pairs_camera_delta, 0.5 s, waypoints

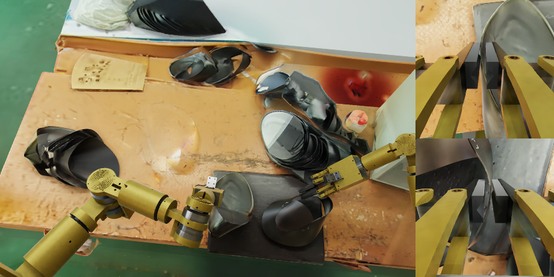R 348 197 1134, -57 48 67, -23 -87 43, 8. L 19 182 1094, 10 8 99, 98 16 -11, 6. Camera 1179, 2 -47 -88

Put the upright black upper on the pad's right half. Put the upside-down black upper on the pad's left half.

R: position x=-1 y=+10 z=+11 rotation rx=-0.7 ry=+0.1 rz=+0.0 grip=-8 | L: position x=+12 y=+16 z=+26 rotation rx=+0.0 ry=+0.3 rz=+0.5 grip=-6
